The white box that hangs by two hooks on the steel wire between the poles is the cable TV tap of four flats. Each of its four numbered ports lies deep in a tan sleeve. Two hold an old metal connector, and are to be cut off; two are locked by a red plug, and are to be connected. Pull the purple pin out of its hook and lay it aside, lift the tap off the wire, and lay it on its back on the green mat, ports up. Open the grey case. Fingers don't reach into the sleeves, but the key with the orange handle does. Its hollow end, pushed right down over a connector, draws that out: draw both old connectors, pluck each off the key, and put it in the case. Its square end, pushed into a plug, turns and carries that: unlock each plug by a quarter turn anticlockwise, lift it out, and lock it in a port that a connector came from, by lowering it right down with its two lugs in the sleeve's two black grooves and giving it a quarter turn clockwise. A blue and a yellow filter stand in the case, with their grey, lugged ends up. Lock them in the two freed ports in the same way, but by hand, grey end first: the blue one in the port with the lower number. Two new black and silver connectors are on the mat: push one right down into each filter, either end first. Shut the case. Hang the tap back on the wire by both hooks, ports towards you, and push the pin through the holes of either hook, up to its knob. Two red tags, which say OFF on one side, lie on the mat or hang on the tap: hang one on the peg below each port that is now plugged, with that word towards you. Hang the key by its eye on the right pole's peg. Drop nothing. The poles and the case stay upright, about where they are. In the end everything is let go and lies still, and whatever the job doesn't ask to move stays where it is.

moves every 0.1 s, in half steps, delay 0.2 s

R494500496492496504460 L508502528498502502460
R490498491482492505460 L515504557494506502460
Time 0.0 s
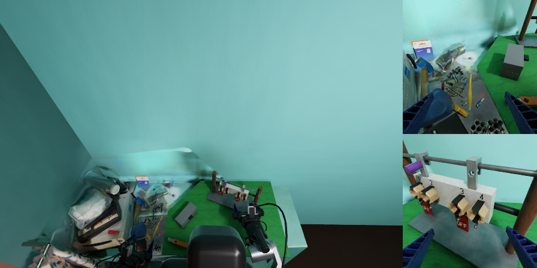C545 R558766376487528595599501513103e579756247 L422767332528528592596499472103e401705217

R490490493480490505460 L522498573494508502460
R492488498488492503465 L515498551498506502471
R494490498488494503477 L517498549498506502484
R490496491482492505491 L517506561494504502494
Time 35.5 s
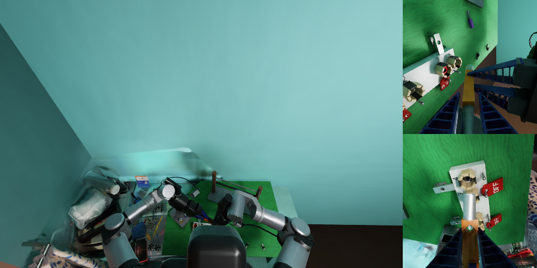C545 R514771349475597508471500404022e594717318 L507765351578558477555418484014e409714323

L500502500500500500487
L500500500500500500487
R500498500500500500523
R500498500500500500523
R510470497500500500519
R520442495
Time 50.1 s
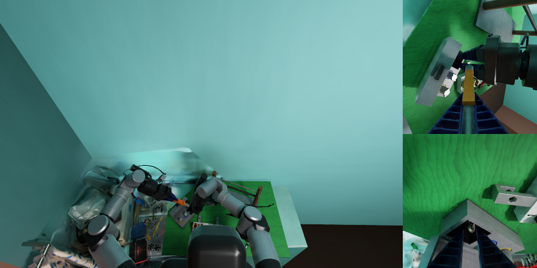C545 R481791375469595498507500400021e550716330 L463760376570571498571430498014e399703318

R521468489 L521500485501500512490
R541464476500502504500 L540500468503502526490
R539466480 L540498466503506522490
R540480470500500506500 L536500470503506520490
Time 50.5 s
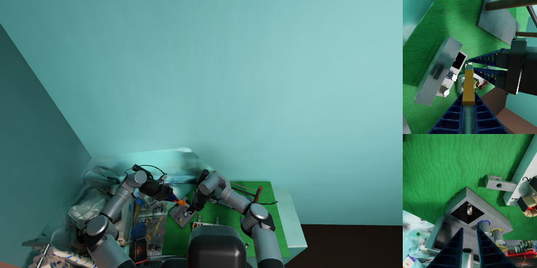C545 R485780374468595498507501400021e557713331 L465760375566575499575434499014e399702318

R550488463500502506500 L534502472503504524490
R564492463500504506500 L542498468503506524490
R531492476 L525498479501504514490
R533492476500502506500 L523500477501504514490
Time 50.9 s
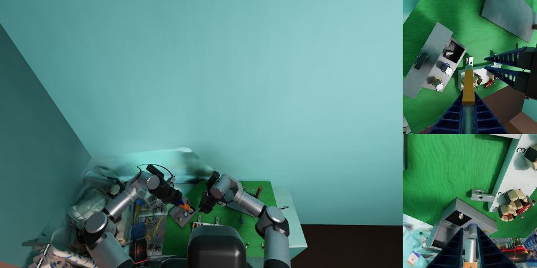C545 R495776369465594499505501400021e573714328 L473759369552585499585448496014e400696319

R548490467500504508500 L527502475501502522490
R564492465500504506500 L542498466503506524490
R531494476 L525500481501504514490
R533492478500502504500 L523500479501504514490e529502520
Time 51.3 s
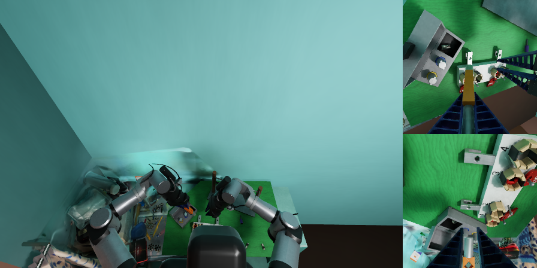C545 R505775363461592500502501400021e586716323 L479759364540592499591460494014e404694323

R548488469500504508500 L527502475501502522490
R564490465500506508500 L544496468503506524490
R533494478 L523498483503504516490
R533494480500502504500 L521498483501504514490
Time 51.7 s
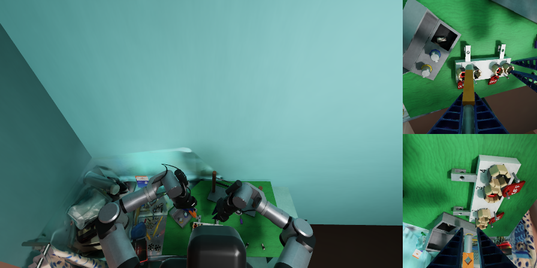C545 R516773356457590500499500400021e598715315 L486759358525597499597475492014e413692328

R539490474 L523502481501502518490
R547494475500502504500 L529500478503504518490
R533494478502502506500e530504460 L519500485501502516490
R525496485e520506471 L515500489501502510490
